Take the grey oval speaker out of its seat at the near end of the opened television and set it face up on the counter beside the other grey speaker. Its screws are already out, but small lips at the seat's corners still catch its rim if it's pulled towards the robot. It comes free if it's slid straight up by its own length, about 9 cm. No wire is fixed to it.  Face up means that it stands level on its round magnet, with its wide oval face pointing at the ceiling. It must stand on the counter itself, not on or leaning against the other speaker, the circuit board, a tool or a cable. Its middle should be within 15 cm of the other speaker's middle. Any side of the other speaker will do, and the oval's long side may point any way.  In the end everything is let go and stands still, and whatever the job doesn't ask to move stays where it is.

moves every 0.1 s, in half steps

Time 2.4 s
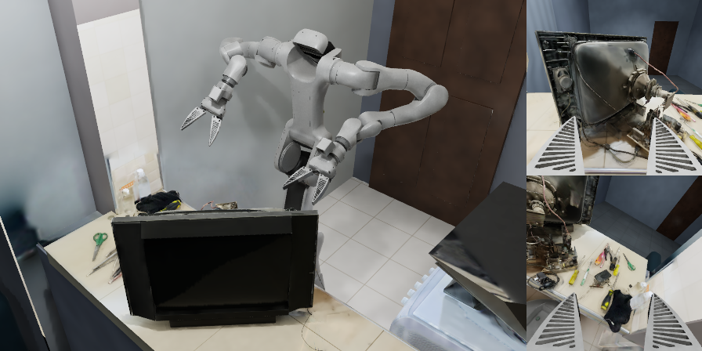C534 R433756693450565442413464534119e465720814 L531763607438536430425500566119e664706687

L500500494502498506500e498508504
L502502475509490519500e493530519
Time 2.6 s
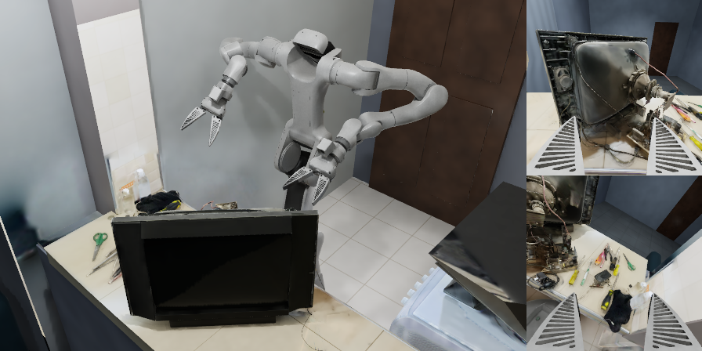C534 R433756693450565442413464534119e465720814 L531763607438535430425499566119e664706687

L502500448517478538500e482562537
L503490418524468558500e465594549
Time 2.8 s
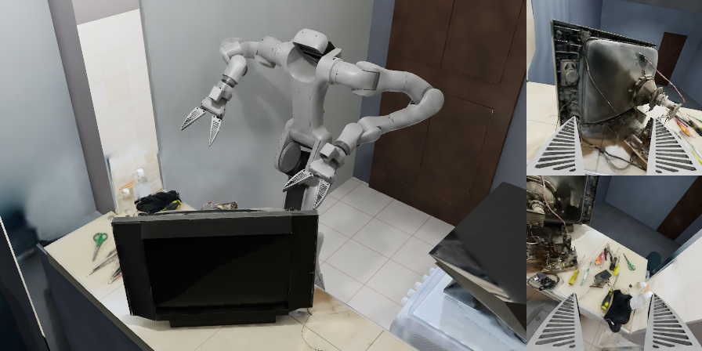C534 R433756693450565442413464534119e465720814 L531764603439533428422486560119e663711691

L505476393524462577500e444618554
L511464376523456591500e420636551
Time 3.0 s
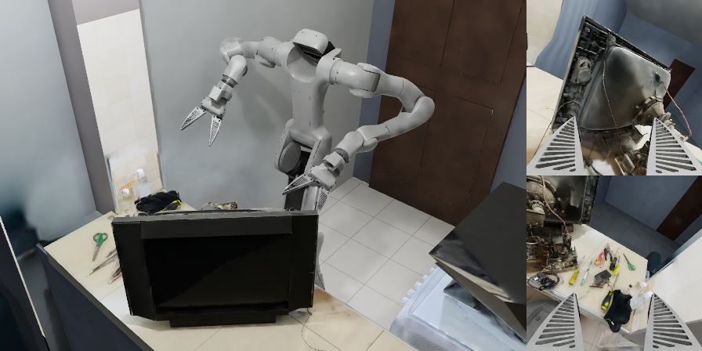C534 R433756693450565442413464534119e465720814 L532763591441522422424452544119e656726697

L521460365524450601500e395644541
L526464369521450604500e375642527
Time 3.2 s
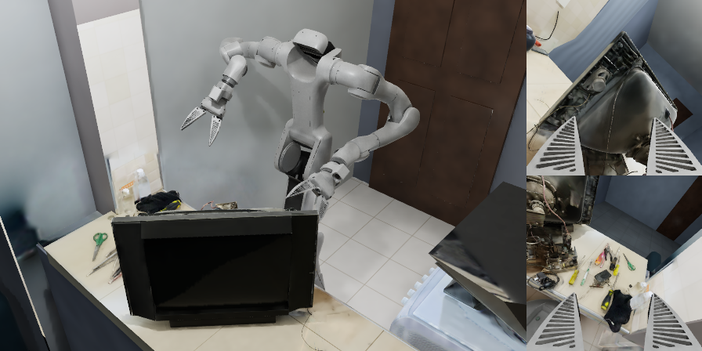C534 R433756693450565442413464534119e465720814 L533760579449511414440424526119e645739701

L524478381519452601500e360628513
L517498401519456592500e357606500
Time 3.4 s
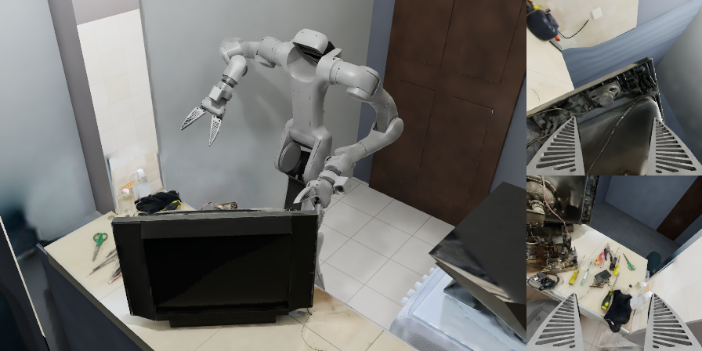C534 R433756693450565442413464534119e465720814 L535759568461502408466407512119e632751702

L505510424519462576500e367582491
L495514449516472558500e393556487
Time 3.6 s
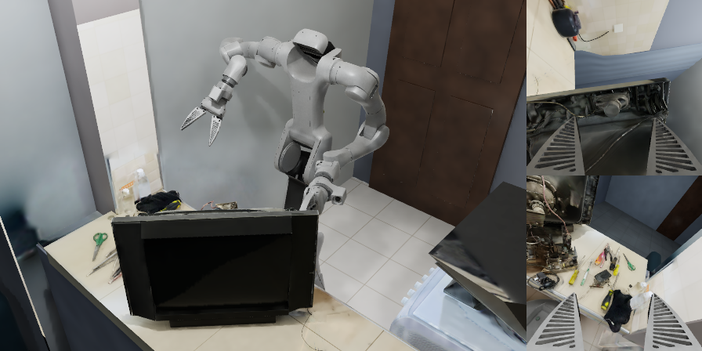C534 R433756693450565442413464534119e465720814 L536761563470501405484401504119e622757702

L493508471507484536500e431530491
L497502487503492516500e469512495
